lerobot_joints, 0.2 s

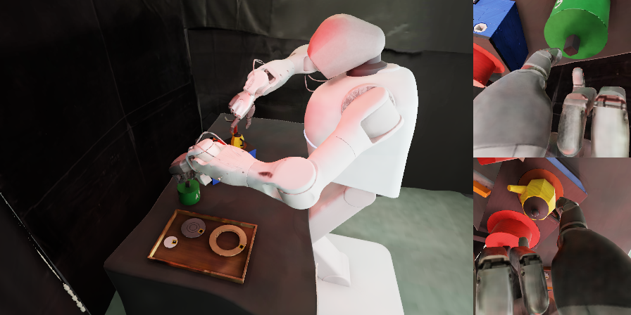R joints 99 -41 -9 100 -122 29 9, 471 -60 195, 21 -16 -96, -66 -75 -1, 66, tips -54 -57 200, -52 -138 201, -24 -78 95, -3 -79 90, 15 -86 80. L joints 57 -46 33 74 -104 21 -16, 589 251 113, 11 -23 -97, 95 30 4, 27, tips -47 77 195, -46 113 195, -26 77 97, -6 78 92, 12 85 81. Camera 159 968 784, 24 -78 -58, -95 -30 0
{"right_j1.pos": 98.8, "right_j2.pos": -40.8, "right_j3.pos": -9.4, "right_j4.pos": 100.3, "right_j5.pos": -122.4, "right_j6.pos": 29.4, "right_j7.pos": 8.6, "right_grip.pos": 70, "right_thumb_x.pos": -54.1, "right_thumb_y.pos": -57.3, "right_thumb_z.pos": 200.3, "right_index_x.pos": -52.1, "right_index_y.pos": -137.6, "right_index_z.pos": 200.6, "right_middle_x.pos": -24.3, "right_middle_y.pos": -77.8, "right_middle_z.pos": 95.4, "right_ring_x.pos": -2.8, "right_ring_y.pos": -79.0, "right_ring_z.pos": 90.2, "right_little_x.pos": 14.7, "right_little_y.pos": -86.1, "right_little_z.pos": 80.1, "left_j1.pos": 57.4, "left_j2.pos": -45.6, "left_j3.pos": 32.6, "left_j4.pos": 73.9, "left_j5.pos": -104.4, "left_j6.pos": 21.0, "left_j7.pos": -16.4, "left_grip.pos": 28, "left_thumb_x.pos": -46.7, "left_thumb_y.pos": 76.8, "left_thumb_z.pos": 195.2, "left_index_x.pos": -45.8, "left_index_y.pos": 112.6, "left_index_z.pos": 195.0, "left_middle_x.pos": -26.4, "left_middle_y.pos": 77.3, "left_middle_z.pos": 97.4, "left_ring_x.pos": -5.5, "left_ring_y.pos": 78.4, "left_ring_z.pos": 91.8, "left_little_x.pos": 12.5, "left_little_y.pos": 85.1, "left_little_z.pos": 81.2}

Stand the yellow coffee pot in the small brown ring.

{"right_j1.pos": 100.2, "right_j2.pos": -46.1, "right_j3.pos": -8.2, "right_j4.pos": 103.1, "right_j5.pos": -121.5, "right_j6.pos": 30.0, "right_j7.pos": 10.1, "right_grip.pos": 73, "right_thumb_x.pos": -54.0, "right_thumb_y.pos": -57.6, "right_thumb_z.pos": 200.4, "right_index_x.pos": -51.9, "right_index_y.pos": -137.3, "right_index_z.pos": 200.6, "right_middle_x.pos": -24.3, "right_middle_y.pos": -77.8, "right_middle_z.pos": 95.4, "right_ring_x.pos": -2.8, "right_ring_y.pos": -79.1, "right_ring_z.pos": 90.1, "right_little_x.pos": 14.7, "right_little_y.pos": -86.1, "right_little_z.pos": 80.1, "left_j1.pos": 57.4, "left_j2.pos": -45.6, "left_j3.pos": 32.6, "left_j4.pos": 73.9, "left_j5.pos": -104.4, "left_j6.pos": 21.0, "left_j7.pos": -16.4, "left_grip.pos": 30, "left_thumb_x.pos": -46.5, "left_thumb_y.pos": 77.5, "left_thumb_z.pos": 195.0, "left_index_x.pos": -45.7, "left_index_y.pos": 112.4, "left_index_z.pos": 194.9, "left_middle_x.pos": -26.4, "left_middle_y.pos": 77.3, "left_middle_z.pos": 97.4, "left_ring_x.pos": -5.6, "left_ring_y.pos": 78.5, "left_ring_z.pos": 91.7, "left_little_x.pos": 12.5, "left_little_y.pos": 85.1, "left_little_z.pos": 81.2}
